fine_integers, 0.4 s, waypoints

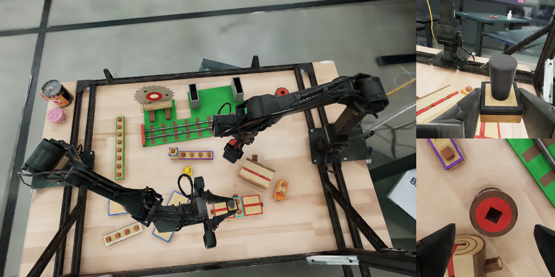R 14 -127 115, 8 11 -99, 82 -57 0, 65. L -199 -71 191, 10 -99 -13, -98 -12 13, 31. Camera -261 -15 890, 36 -2 -93, -9 -100 -2
1446,-12654,11544,-27204,-14335,-1882,6480,-19900,-7073,19122,14421,-11420,11301,3098

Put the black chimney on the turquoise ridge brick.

1446,-12654,11544,-27200,-14344,-1882,6586,-20755,-10223,10635,14569,-13714,11173,0
